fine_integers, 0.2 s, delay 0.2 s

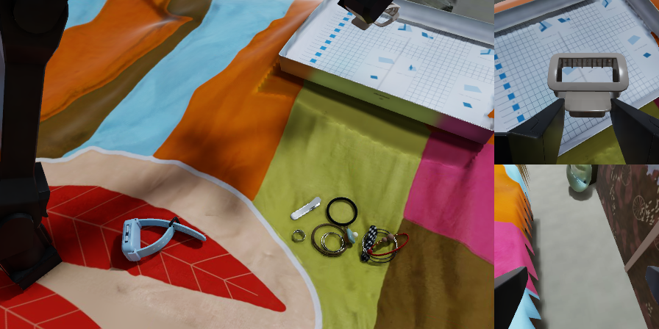R 357 -470 294, 76 2 -65, 3 -100 0, 86. L 500 296 268, 65 -23 -72, -33 -94 0, 30. Camera -42 31 549, 52 45 -72, 66 -75 0
35656,-46970,29357,-28367,-441,-13169,8600,49980,29636,26824,27667,-4691,11141,3049

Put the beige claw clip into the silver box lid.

35656,-46971,29345,-28367,-440,-13169,8600,56051,32302,22764,28071,-3636,11410,2640
